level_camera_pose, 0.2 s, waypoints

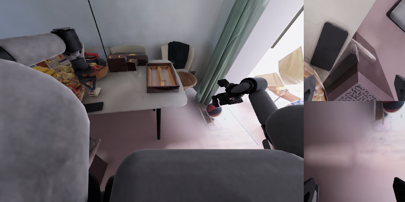R 420 454 429, 16 88 45, 97 -22 7, 89. L -317 315 431, 0 100 0, 62 1 -79, 89. Base. Camera 543, 0 72 70, 100 0 0
R605613357516588545597478507089 L421579358500600500562501421089 B500500500

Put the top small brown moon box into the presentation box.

R605613357515588545597479508089 L420579358500600501562501421089 B522519476
